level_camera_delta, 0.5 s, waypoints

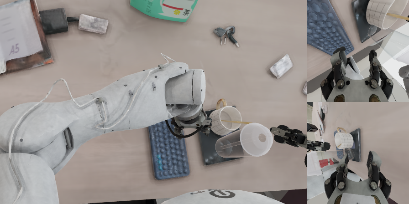R 615 773 160, -62 65 44, 74 67 5, 59. L 329 760 143, 48 85 -23, 86 -51 -8, 65. Camera 873, 25 93 27, 97 -26 0

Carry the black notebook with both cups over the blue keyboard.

R514483495500500499562 L489478502501500499555
